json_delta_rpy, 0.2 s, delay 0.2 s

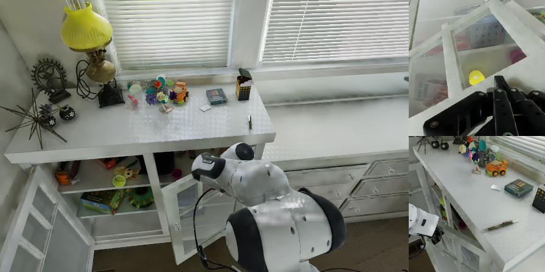R 589 -135 -130, 48 6 -88, 31 92 23, 0. Camera -16 192 793, 64 -29 -71, -41 -91 1

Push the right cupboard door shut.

{"arm": {"position": {"x": 17.7, "y": 1.2, "z": -0.1}, "rotation": {"roll": -2.7, "pitch": -1.7, "yaw": 0.3}}}
